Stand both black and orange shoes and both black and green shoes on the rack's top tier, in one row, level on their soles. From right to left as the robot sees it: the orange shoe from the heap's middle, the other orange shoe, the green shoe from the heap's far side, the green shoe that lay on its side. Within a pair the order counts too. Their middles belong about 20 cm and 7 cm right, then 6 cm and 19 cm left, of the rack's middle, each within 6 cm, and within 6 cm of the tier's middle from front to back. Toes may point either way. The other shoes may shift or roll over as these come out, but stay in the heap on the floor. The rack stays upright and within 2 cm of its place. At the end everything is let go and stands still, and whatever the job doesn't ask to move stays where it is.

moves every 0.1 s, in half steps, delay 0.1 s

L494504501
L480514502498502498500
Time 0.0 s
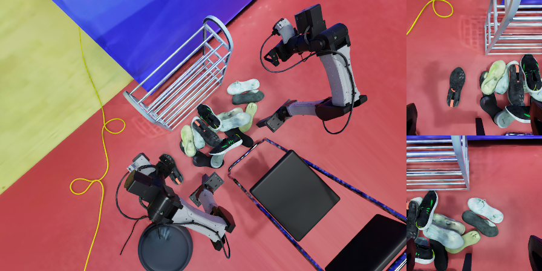C586 R574678354466587534572501570098 L447676232467587537572498569098

L456532507495504497500
L426552506493506497500
L405574502493508495500
L391596493492512491500
L382618480492516489500
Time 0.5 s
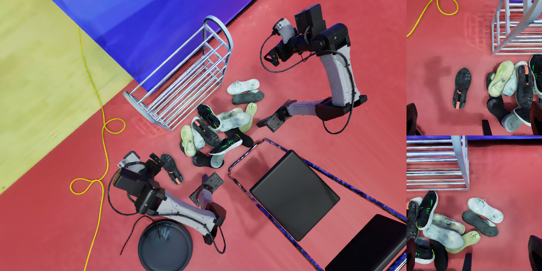C586 R574678354466587534572501570098 L433685232468589533572500569098

L375642464494520489500
L377664443498524488500
L386684420502526487500
L403700401504528489500
L426714384508528490500
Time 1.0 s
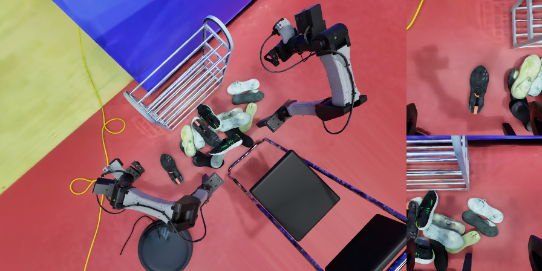C586 R574678354466587534572501570098 L405719219478593530575497566098

L456724372513530493500
L489730363518528497500
L527730366522528500500
L559722376525526503500
L587710395528524509500
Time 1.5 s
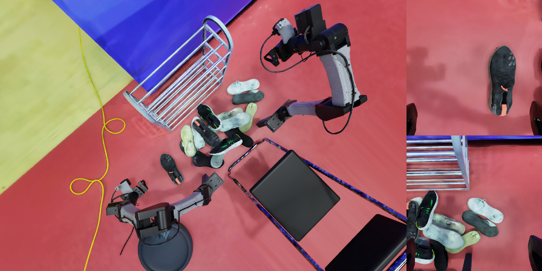C586 R574678354466587534572501570098 L399769188486592537580489559098

L608694416529522515500
L625672441531520520500
L634650465529516525500
L633626490528512529500
L626604510526510529500
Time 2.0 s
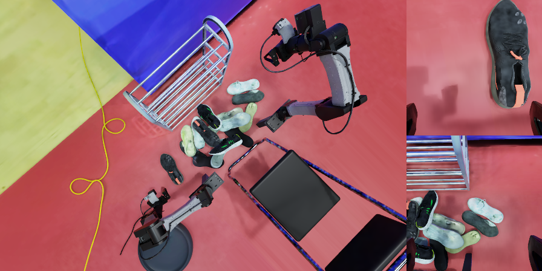C586 R574678354466587534572501570098 L423811169483585551584485553098

L615582526523508532500
L596560534519506533500
L579542539516504531500
L561528539514502528500
L544516536513500524500
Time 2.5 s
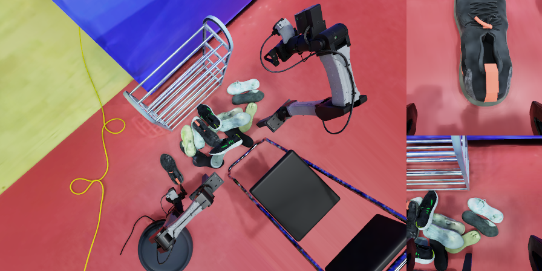C586 R574678354466587534572501570098 L446828172472576559586492551098

L524504528510500518500
L508496519507500515500
L498492513506500511500
L498492511508498509500
L500492508507498507500
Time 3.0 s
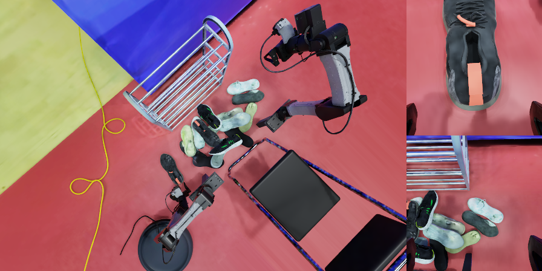C586 R574678354466587534572501570098 L451831175468573560587498549098

L500492508507496507500
L500494508507496507500
L500494508507496505500
L500496508
L499496504
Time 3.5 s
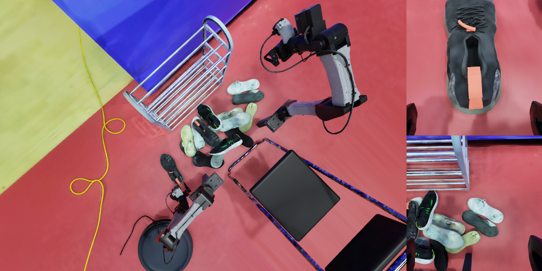C586 R574678354466587534572501570098 L450830176465571562586499550098

hold
hold
hold
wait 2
L495518507502500502500
L491532514505502505500
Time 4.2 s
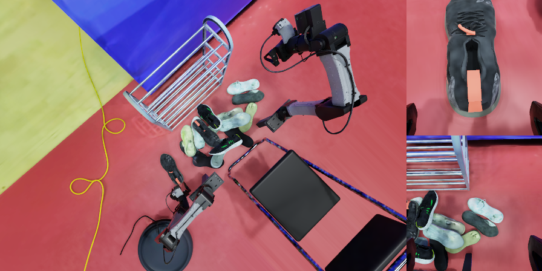C586 R574678354466587534572501570098 L451830176464569563586499551098

L481552526512502508500
L467562531515502513500
L468544525513502512500
L467530529514500511500
L462526526514500511500
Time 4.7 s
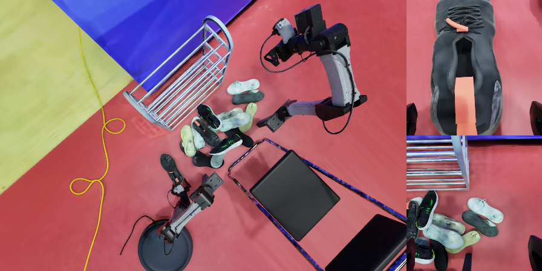C586 R574678354466587534572501570098 L449840182462563568587499550098

L461528532516500511500
L466526535518500509500
L471518528516498507500
L474512521513498506500
L476508513509498504500
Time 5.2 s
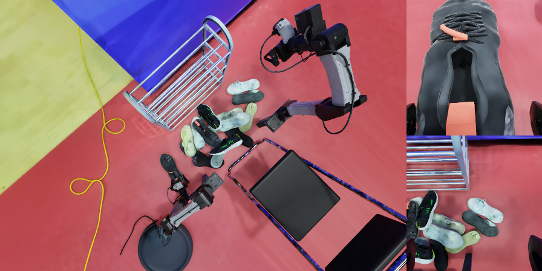C586 R574678354466587534572501570098 L446846188458554573587499550098

L478506511507500505500
L481504508
L484502503
L486500501
L486500501
